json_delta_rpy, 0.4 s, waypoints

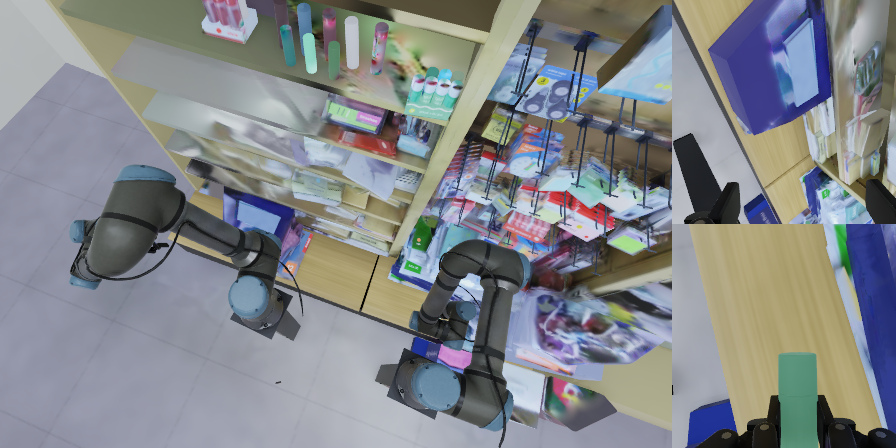R 345 -328 159, 7 27 -96, 99 -16 2, 27. L 100 740 586, 48 -42 -77, 81 -12 57, 88. Camera -68 -25 1875, 34 15 -93, 41 -91 0

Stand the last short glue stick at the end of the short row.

{"right": {"position": {"x": 36.9, "y": 62.3, "z": 142.7}, "rotation": {"roll": 8.1, "pitch": -3.2, "yaw": -5.5}, "grip": 0.00}, "left": {"position": {"x": 0.2, "y": 0.1, "z": 0.0}}}
